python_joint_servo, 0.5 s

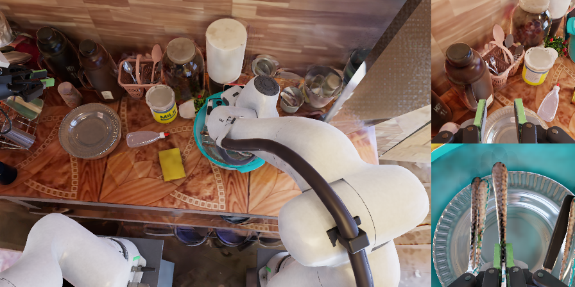R joints 35 3 -10 -144 26 149 -85, 434 -54 127, 0 24 -97, 100 -1 0, 8. L joints -28 -35 65 -137 -30 130 99, 465 483 360, 61 -56 -56, -67 -74 0, 35. Camera -15 -36 1150, 37 2 -93, 8 -100 1
right.servo_j([0.605, 0.048, -0.177, -2.505, 0.450, 2.607, -1.481])
right.gripper.move(0.008)
left.servo_j([-0.496, -0.618, 1.141, -2.389, -0.529, 2.263, 1.719])
left.gripper.move(0.035)

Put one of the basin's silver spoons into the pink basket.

right.servo_j([0.602, -0.179, -0.094, -2.463, -0.027, 2.468, -1.191])
right.gripper.move(0.000)
left.servo_j([-0.496, -0.618, 1.141, -2.390, -0.529, 2.264, 1.719])
